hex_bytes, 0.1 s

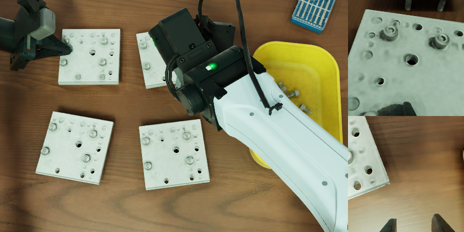R 81 610 260, 16 89 42, 98 -8 -19, 23. L -200 664 343, 80 59 6, 11 -5 -99, 0. Camera 712, 2 95 30, 100 -2 0

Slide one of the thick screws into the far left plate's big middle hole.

82D89A81F7A47908A8C21800800800800800800FFF
